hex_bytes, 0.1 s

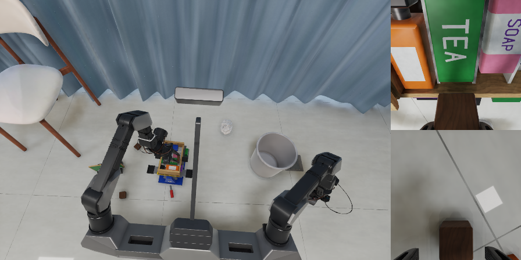R 674 1216 242, 1 100 1, -50 2 -87, 57. L -82 1085 425, 65 76 -6, 10 0 99, 36. Camera 1284, 2 87 49, 100 -2 0

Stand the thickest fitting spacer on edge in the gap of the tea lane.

7FE7FD846800800800697815805824800800800FFF
